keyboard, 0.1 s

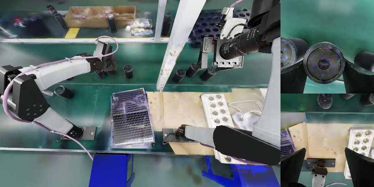R 276 323 247, -1 89 45, 100 2 -1, 87. L -223 536 418, -12 72 68, 99 2 15, 65. Camera 618, -1 93 37, 100 2 0

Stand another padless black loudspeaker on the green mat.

L> x17
